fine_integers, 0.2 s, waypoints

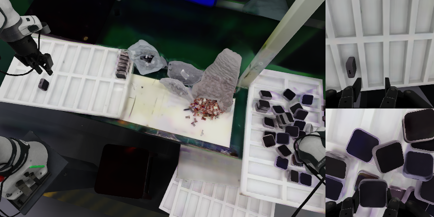R 636 -490 51, 5 -1 -100, 75 66 3, 48. L 304 537 133, -16 -19 -97, 42 -90 11, 45. Camera 245 -95 853, 27 20 -94, 58 -81 0
63625,-49019,5143,12758,28111,188,4773,30428,53727,13327,29060,6189,-2973,4539

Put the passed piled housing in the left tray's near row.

64126,-47546,10630,12783,28296,115,756,33378,46713,14355,28715,5854,-3391,4572
